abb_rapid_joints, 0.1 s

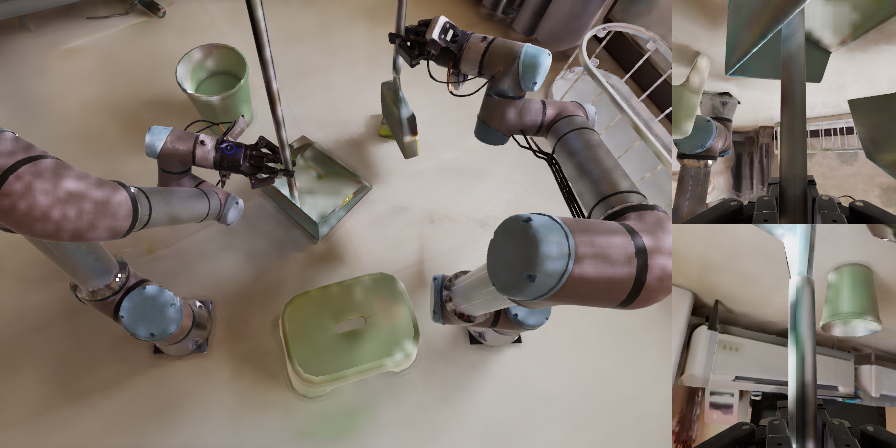R joints 83 -95 117 -175 -36 -27, 552 -138 459, 62 74 -26, -78 62 -7, 23. L joints 60 -80 138 -208 -152 31, 327 113 272, -10 -97 -23, 99 -11 4, 23. Camera -172 27 1083, 40 -2 -92, -3 -100 1
T_ROB_R: MoveAbsJ [82.5,-94.8,117.0,-174.7,-35.7,-26.7], vmax, fine, tool0;
T_ROB_R: g_MoveTo 23.2;
T_ROB_L: MoveAbsJ [60.1,-79.5,138.3,-208.1,-152.2,30.5], vmax, fine, tool0;
T_ROB_L: g_MoveTo 23.5;

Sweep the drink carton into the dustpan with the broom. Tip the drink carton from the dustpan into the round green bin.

T_ROB_R: MoveAbsJ [79.1,-87.9,111.2,-181.4,-45.2,-19.8], vmax, fine, tool0;
T_ROB_R: g_MoveTo 0.3;
T_ROB_L: MoveAbsJ [65.2,-77.4,137.1,-203.9,-156.5,36.5], vmax, fine, tool0;
T_ROB_L: g_MoveTo 0.3;
